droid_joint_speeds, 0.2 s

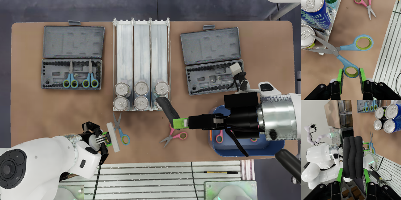R joints 18 -22 -2 -127 63 106 -1, 405 -87 374, -8 87 -49, -9 -50 -86, 43. L joints -57 -30 24 -150 -6 133 39, 337 138 153, 1 -33 -95, -94 -32 10, 34. Camera 442 1 856, 5 -3 -100, -1 -100 3

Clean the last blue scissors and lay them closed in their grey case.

[0.04, -0.04, 0.04, -0.09, 0.04, 0.08, -0.02, 0.97, -0.63, 0.07, 0.55, 0.22, -0.24, 0.21, 1.75, 1.00]
